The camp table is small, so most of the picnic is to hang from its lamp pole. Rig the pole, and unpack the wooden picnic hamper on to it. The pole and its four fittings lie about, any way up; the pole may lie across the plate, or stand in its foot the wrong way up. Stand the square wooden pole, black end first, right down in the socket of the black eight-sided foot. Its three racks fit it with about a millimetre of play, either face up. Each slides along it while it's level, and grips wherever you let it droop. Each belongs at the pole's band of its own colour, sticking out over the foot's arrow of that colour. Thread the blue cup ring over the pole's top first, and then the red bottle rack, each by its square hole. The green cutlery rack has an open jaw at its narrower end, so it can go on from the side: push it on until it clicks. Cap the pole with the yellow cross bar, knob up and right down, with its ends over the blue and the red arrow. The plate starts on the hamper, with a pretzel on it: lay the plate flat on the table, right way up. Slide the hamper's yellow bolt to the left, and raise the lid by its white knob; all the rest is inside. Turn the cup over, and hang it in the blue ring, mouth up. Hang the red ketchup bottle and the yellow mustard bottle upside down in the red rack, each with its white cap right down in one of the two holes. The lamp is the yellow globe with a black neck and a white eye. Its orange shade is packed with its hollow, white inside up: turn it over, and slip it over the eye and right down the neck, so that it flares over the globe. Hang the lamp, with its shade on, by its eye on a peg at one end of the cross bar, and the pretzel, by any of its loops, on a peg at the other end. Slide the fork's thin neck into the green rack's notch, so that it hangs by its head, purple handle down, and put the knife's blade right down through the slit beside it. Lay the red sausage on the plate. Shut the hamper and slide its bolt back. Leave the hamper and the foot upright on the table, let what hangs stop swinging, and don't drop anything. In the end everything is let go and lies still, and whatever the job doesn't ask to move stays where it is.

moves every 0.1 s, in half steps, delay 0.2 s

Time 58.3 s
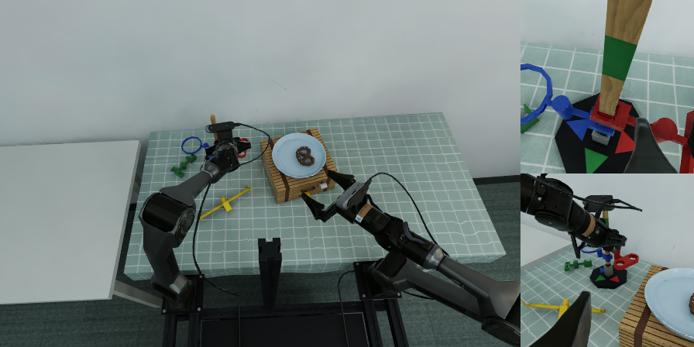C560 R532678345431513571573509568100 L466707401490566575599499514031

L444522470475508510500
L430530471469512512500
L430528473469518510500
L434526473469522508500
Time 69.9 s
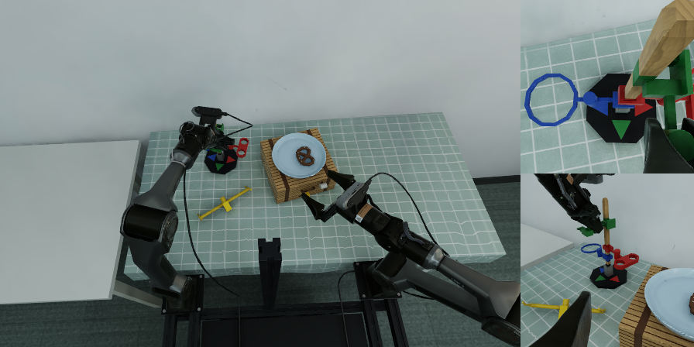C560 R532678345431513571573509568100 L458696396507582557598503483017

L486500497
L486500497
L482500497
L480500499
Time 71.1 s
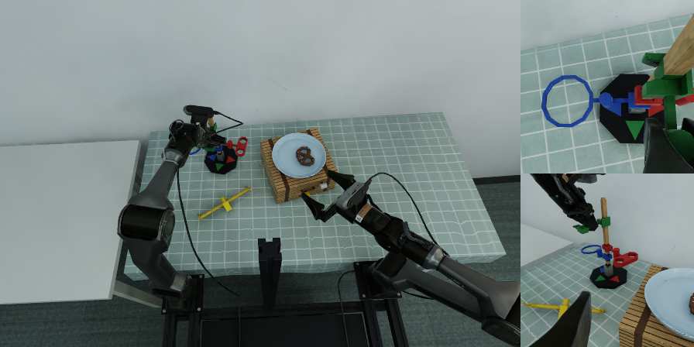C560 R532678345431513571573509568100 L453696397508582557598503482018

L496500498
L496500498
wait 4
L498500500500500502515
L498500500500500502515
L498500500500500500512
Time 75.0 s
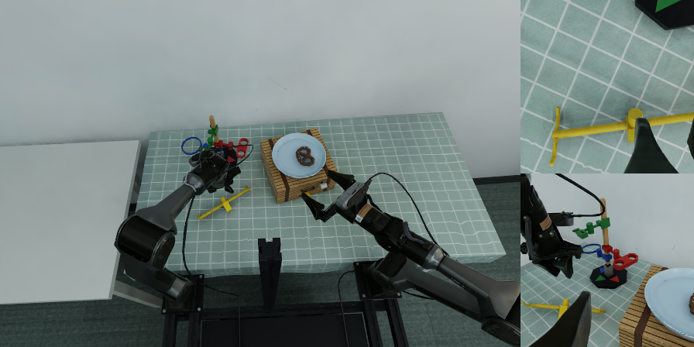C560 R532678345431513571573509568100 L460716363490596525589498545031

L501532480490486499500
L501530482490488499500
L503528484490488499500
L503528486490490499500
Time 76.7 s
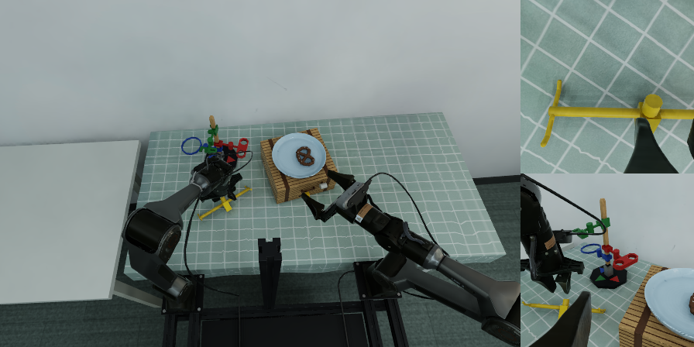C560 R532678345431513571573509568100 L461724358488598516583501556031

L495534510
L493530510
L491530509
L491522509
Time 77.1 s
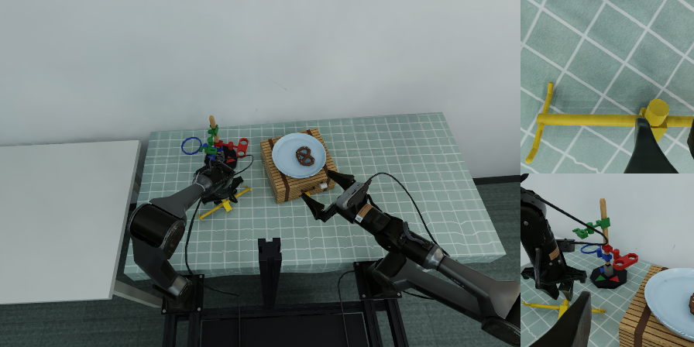C560 R532678345431513571573509568100 L461730359489598516583501555031

L491518509
L491516509
L489516507
L489516507
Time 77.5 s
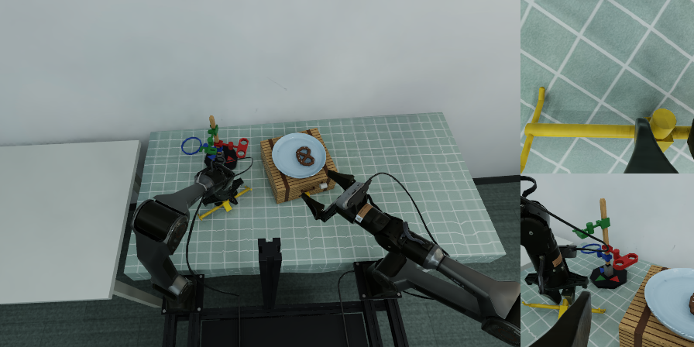C560 R532678345431513571573509568100 L461734359489598515583500556031

L489516507
L489510507
L491504507
L492500505
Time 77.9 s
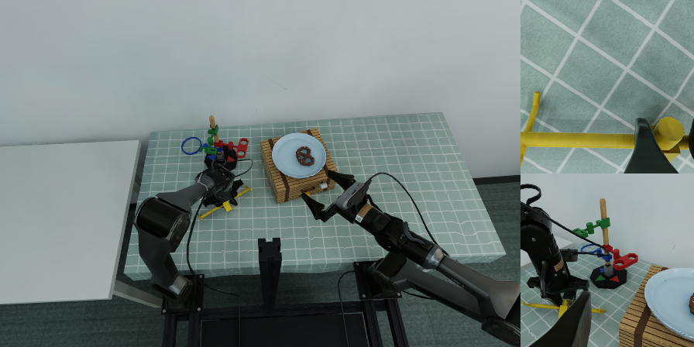C560 R532678345431513571573509568100 L461737360489598515583500556031

L492500505
L492498505
L492498505
L494500504
L496500502
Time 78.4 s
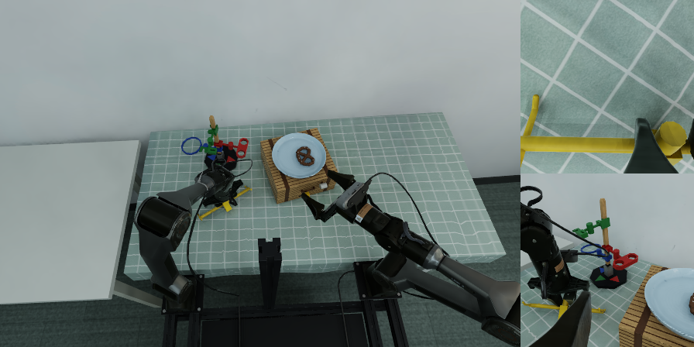C560 R532678345431513571573509568100 L460737360489598516583501556031

hold
hold
hold
L500500500500500500469
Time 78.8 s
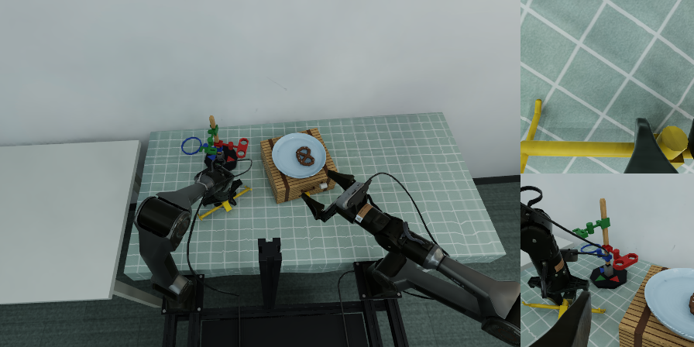C560 R532678345431513571573509568100 L460737360488598516583501555031

L500500500500500500469
L500500500500500500483
L500500500500500500485
L500500500500500500485
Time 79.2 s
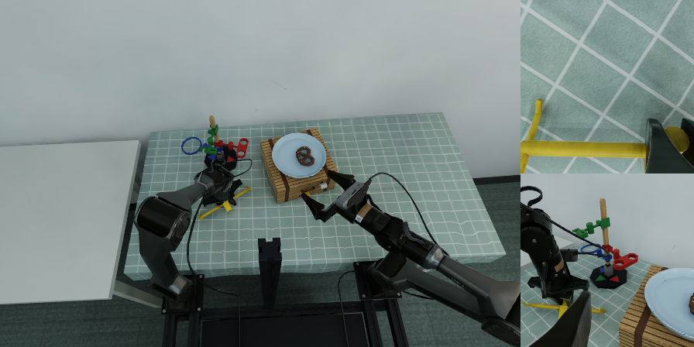C560 R532678345431513571573509568100 L460737360488598516583501555016

L500500500500500500485
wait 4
L500472500
L498446498
L492410497506512502490
L486386497510524505490
L478370503518534505490
L471366508524538506490
L470368524532534504490
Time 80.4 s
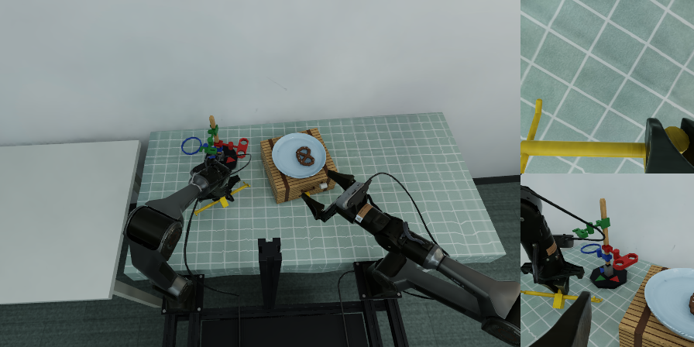C560 R532678345431513571573509568100 L458722360488597522588500548016

L471372538538532503490
L476378555542528503490
L482380563544528503490
L489380571546530505490
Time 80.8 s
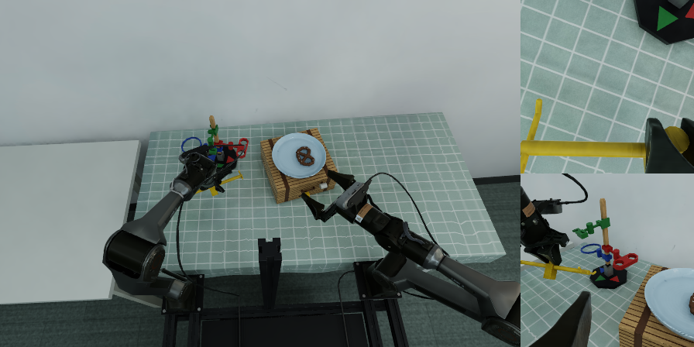C560 R532678345431513571573509568100 L453704365492592539595495532016

L493380574546532507490
L497378574545532509490
L497376574545532511490
L501374576545530511490
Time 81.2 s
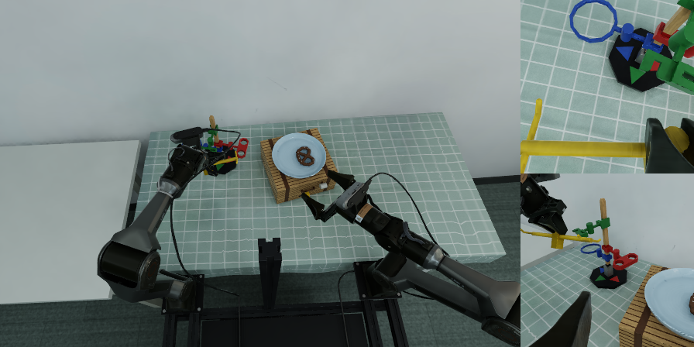C560 R532678345431513571573509568100 L450688376497581558599493515016

L503376578547528509490
L510390585546526505490
L516402589544526503490
L522424584536524500490
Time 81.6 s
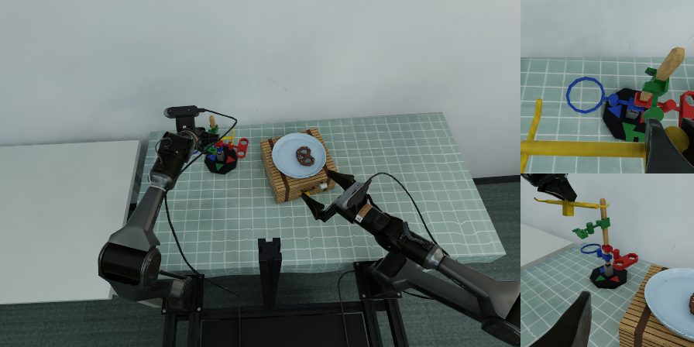C560 R532678345431513571573509568100 L449671389502566575600498499016

L525442572528522500490
L524456558522520499490
L518466537516514497490
L516470531514510497490
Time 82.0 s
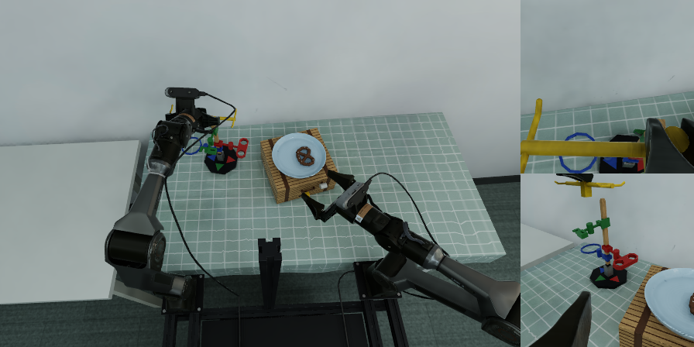C560 R532678345431513571573509568100 L452665401511555582599500486016

L516472529514510497490
L516472529514510497490
L513472521512508499490
L511478513510504497490
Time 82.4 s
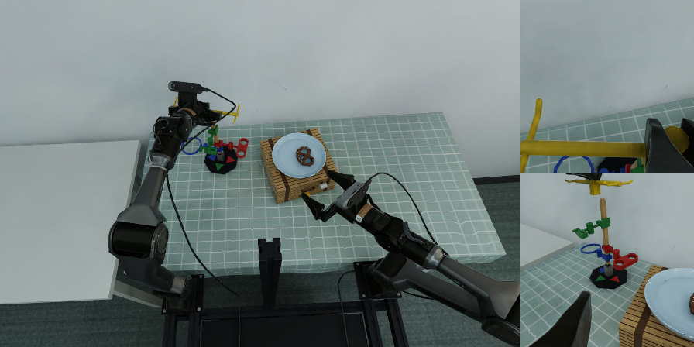C560 R532678345431513571573509568100 L454665406516553583598500481016

L509484509510502497490
L510488507508502497490
L510496507506504498490
L512502505506504498490
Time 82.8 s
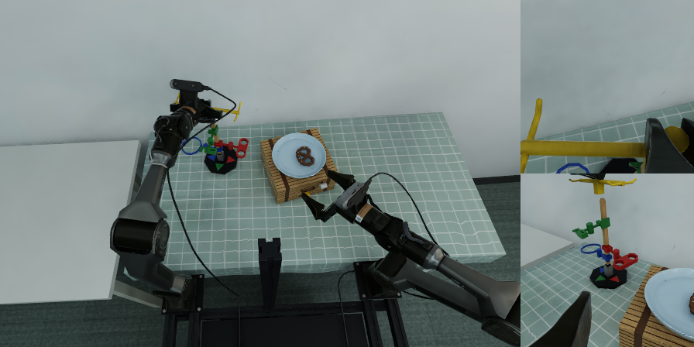C560 R532678345431513571573509568100 L455665407517550585598500480016

L510498503506504498490
L508492503506502496490
L508486503504502496490
L508484503
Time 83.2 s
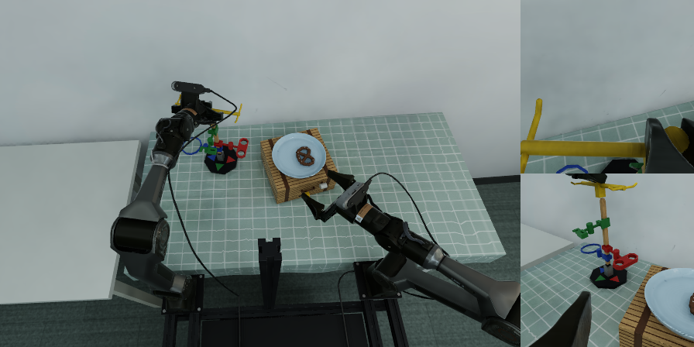C560 R532678345431513571573509568100 L455667408518551584598501479016

L506484502
L506482500
L506484500
L504484502
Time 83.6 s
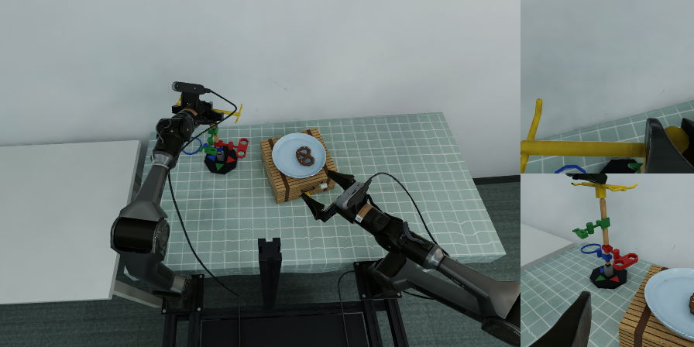C560 R532678345431513571573509568100 L456667408519550584598500478016

L504488502
L502490500
L500496500
hold
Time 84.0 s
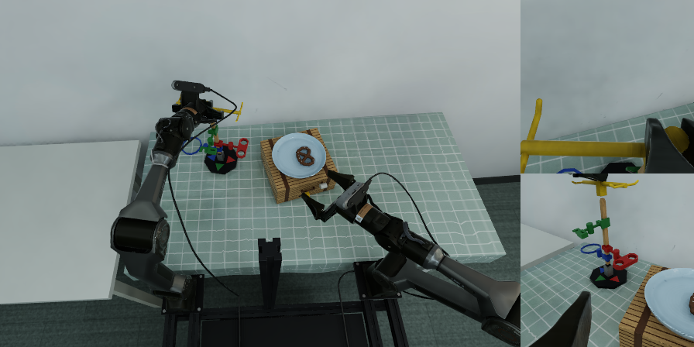C560 R532678345431513571573509568100 L456666408519549585598499478016

hold
L502500498502498500490
L504502496502496502490
L502506496502494502490
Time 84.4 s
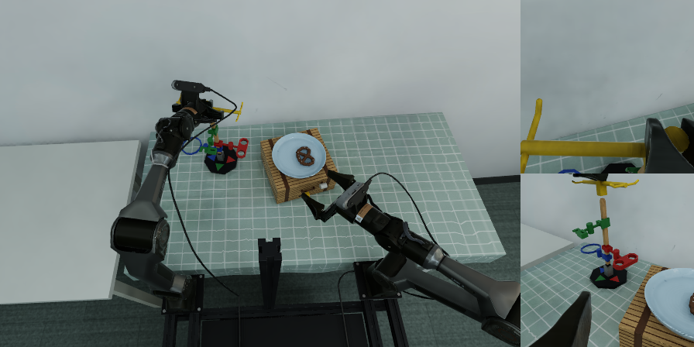C560 R532678345431513571573509568100 L456665408519549585598499478016

L502512494502494502490
L500512494
L498510494
L498506494
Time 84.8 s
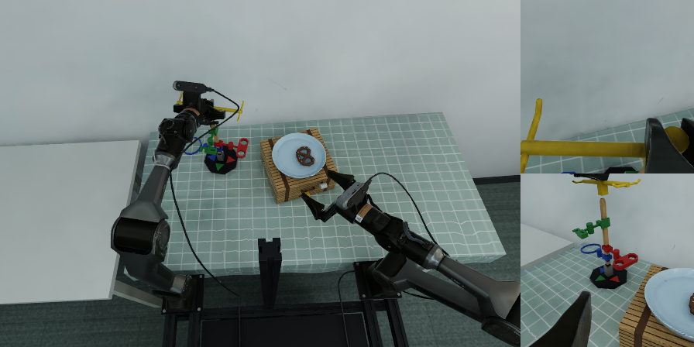C560 R532678345431513571573509568100 L457666408517547587598500481016

L498506494
L498506494
L498506496
L498506496
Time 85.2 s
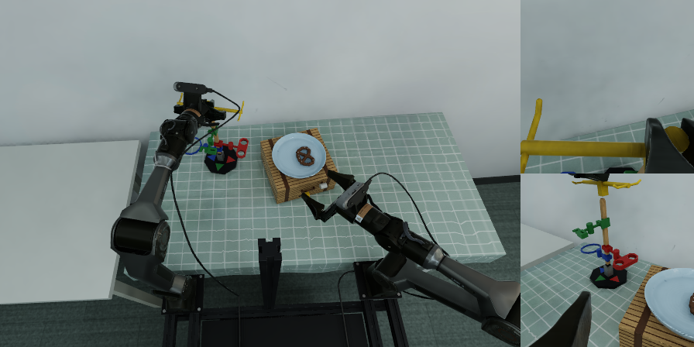C560 R532678345431513571573509568100 L457666408516547587598500481016

L498504498
hold
hold
hold
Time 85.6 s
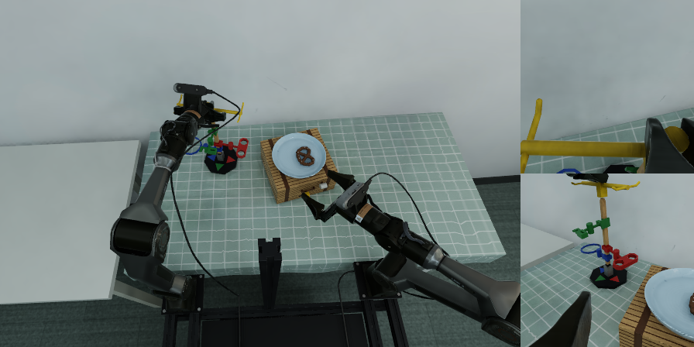C560 R532678345431513571573509568100 L456666407516548587598500482016

L500502500
L500504500
L500506500
L500508500
L502508500500498502490
L502506500
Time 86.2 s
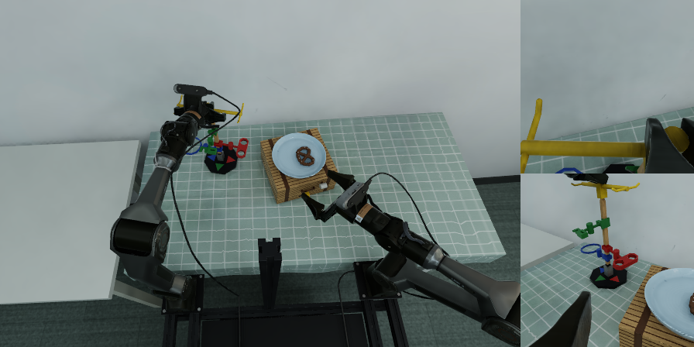C560 R532678345431513571573509568100 L456667407516548586598501482016

L500508500
L500512500
L500518502
L500520502
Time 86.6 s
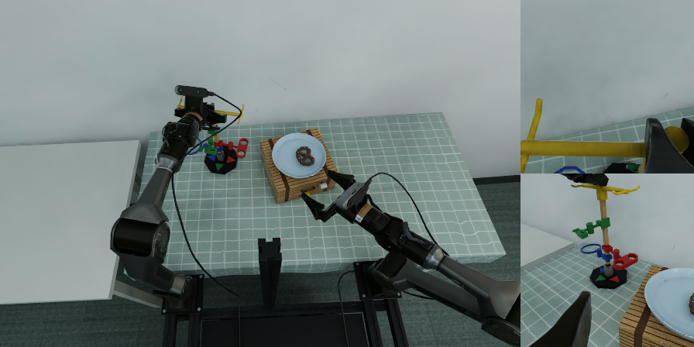C560 R532678345431513571573509568100 L456669407515548587598502482016

L500518502
L500518502
L500520502
L500520504
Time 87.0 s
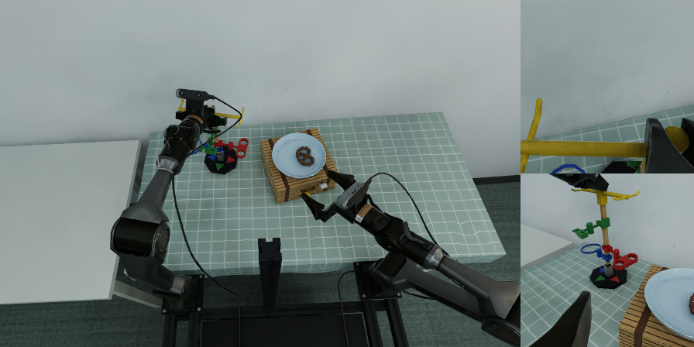C560 R532678345431513571573509568100 L456672407515548587598501482016

L500516504
L500512504
L500510502
L500508502
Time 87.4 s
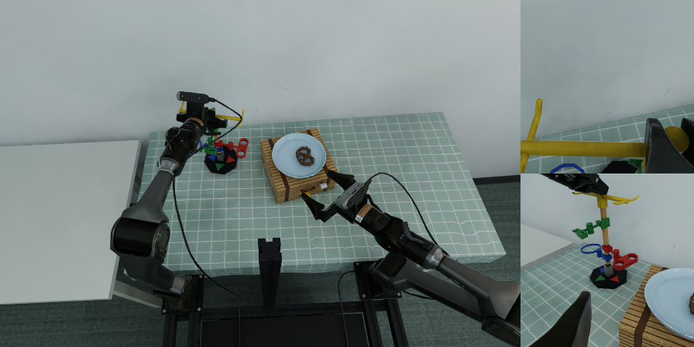C560 R532678345431513571573509568100 L456673407515547587598501482016

L500508502
L500508502
L500508502
L500508502
L500506502
L500506502
L500506502
L500506502
L500506502
L500506500
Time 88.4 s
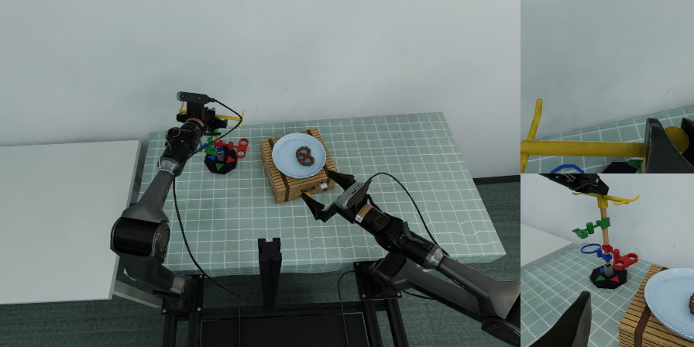C560 R532678345431513571573509568100 L456673407515547587598501482016

L498504500
L498504500
L500504500
L500504500
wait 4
L500504498498500500515
L500504498498500500515
L500504498498500500512
L500496498
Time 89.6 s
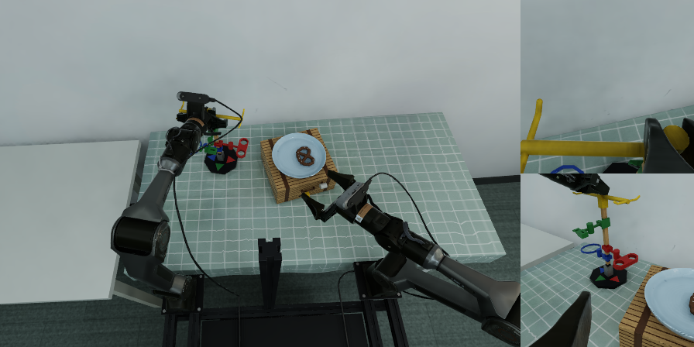C560 R532678345431513571573509568100 L456674408515548587598502482029

L500496498
L500496498
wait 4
R494506502501498490500 L494486476
R488512505499496482500 L489474453
R479522509498492468495 L487472431504500500500
R475530510499490460495 L487472419508502501500
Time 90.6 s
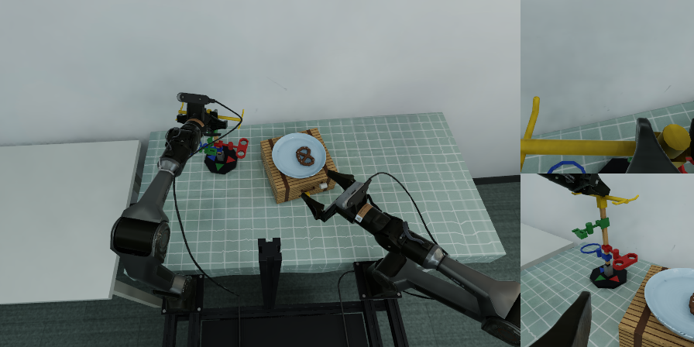C560 R532679345431515571573507569100 L456674404515549586598501482029

R482526505498492468500 L492478443510502501500
R486524503500492470487 L496488444514502501500
R488524505500492470488 L496496438518504499500
R485526507500490466494 L495500423522504497500
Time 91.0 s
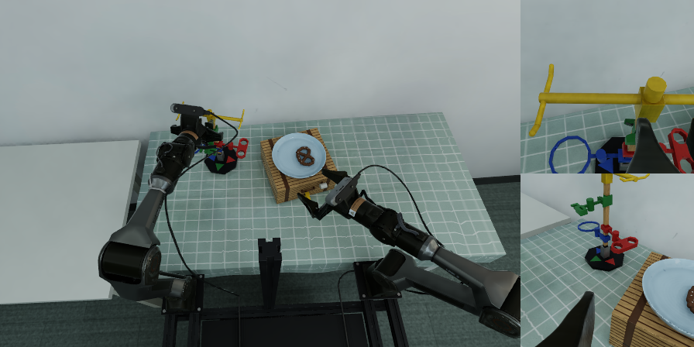C560 R529682347432527568570496571089 L454672393515548586598502481029

R487526507498490466487 L497498422526506500500
R490526505498490466488 L499498420528506498500
R490526505498492466494 L499498420528506498500
R494520504500494474500 L500492446522504497500
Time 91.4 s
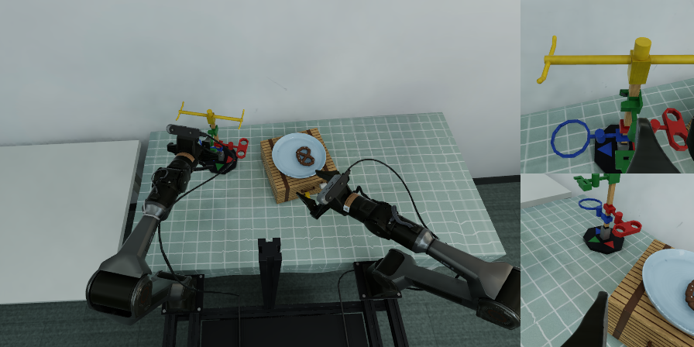C560 R527686349435539565565485574072 L453675379518541590598504479029

R496520506500494476488 L500494446522504496500
R496520506500494474488 L498498438526504496500
R495522508500492470493 L497504424528504496500
R498516504500494476500 L498498448524504496500
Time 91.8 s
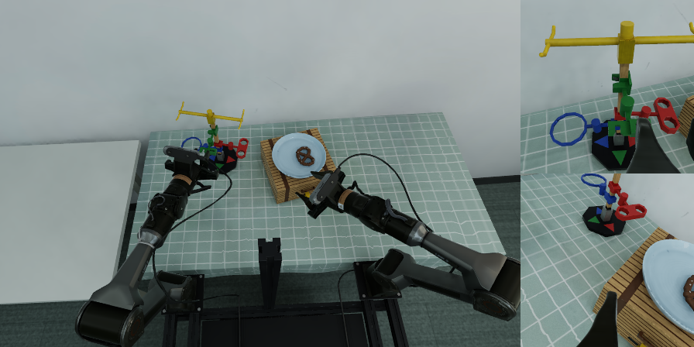C560 R526689350439548563560476577061 L453677368520532593597505477029

R499518508500494470488 L498498448524504494500
R499524510501492462488 L496502440527504492500
R501520510500492468494 L497500450522504494500
R505522512500492464487 L500494472514502497500
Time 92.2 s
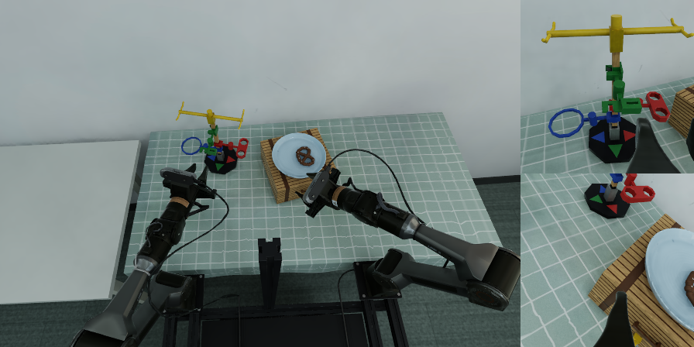C560 R525692351445558560553468579049 L452680357523522595597505476029

R505522514501490460488 L503482492510502499500
R507526519501490454482 L504484498508502499500
R509528521503490450488 L502486500508500499500
R513528521504490448490 L502486500508500499500
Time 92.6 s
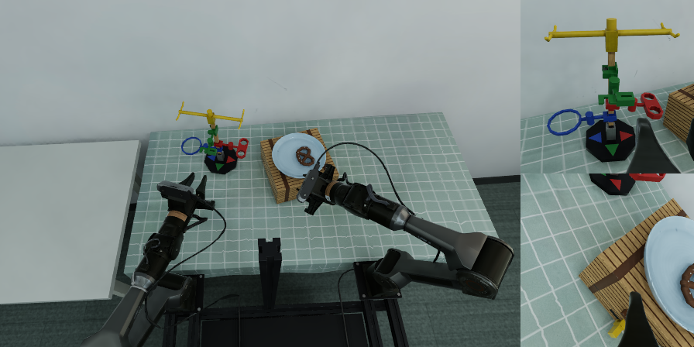C560 R525695354455568558541458581032 L452681353524517596597505475029

R512526523502492448500 L502484500508500499500
R514524523502492448500 L500488500506500498500
R515522521501492452500 L500492500
R513516515500494464500 L500496500
